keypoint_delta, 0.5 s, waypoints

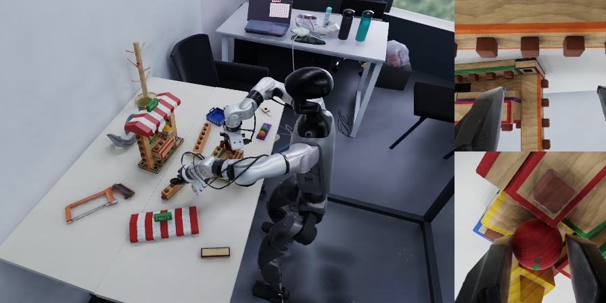R 21 878 930, 0 100 1, -97 0 -23, 30. L -187 897 783, -57 70 42, -58 0 -81, 57. Camera 972, 0 70 72, 100 0 0

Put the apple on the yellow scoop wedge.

R500499500510500501488500496 L500500500498500496503500504
